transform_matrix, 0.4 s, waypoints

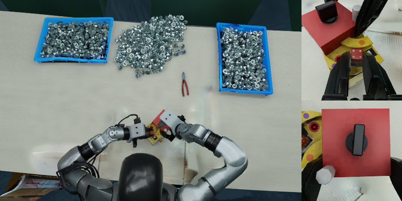R 281 -74 111, 33 38 -86, 77 -64 1, 72. L 245 -4 110, 18 -86 -47, -98 -19 -4, 15. Camera 42 -8 1158, 31 1 -95, 7 -100 1
right matrix: 0.545 0.772 0.327 0.281 0.671 -0.636 0.381 -0.074 0.502 0.012 -0.865 0.111; gripper: 0.072
left matrix: 0.053 -0.981 0.185 0.245 -0.465 -0.188 -0.865 -0.004 0.884 -0.040 -0.467 0.110; gripper: 0.015

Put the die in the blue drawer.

right matrix: 0.545 0.772 0.328 0.281 0.671 -0.635 0.381 -0.074 0.503 0.012 -0.864 0.111; gripper: 0.031
left matrix: 0.051 -0.982 0.183 0.245 -0.465 -0.186 -0.866 -0.002 0.884 -0.041 -0.466 0.111; gripper: 0.030
